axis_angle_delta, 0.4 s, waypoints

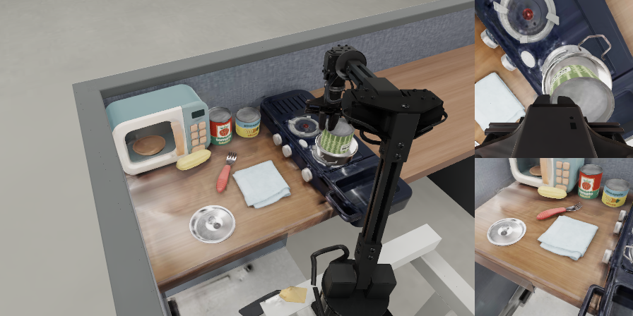R 308 -159 136, 1 -1 -100, -56 -83 0, 6. Camera -145 265 621, 64 -30 -71, -43 -90 0

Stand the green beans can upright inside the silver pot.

position: -0.1 0.2 -2.9; rotation: 0.43 0.90 -0.04 0.7; gripper: 0.0
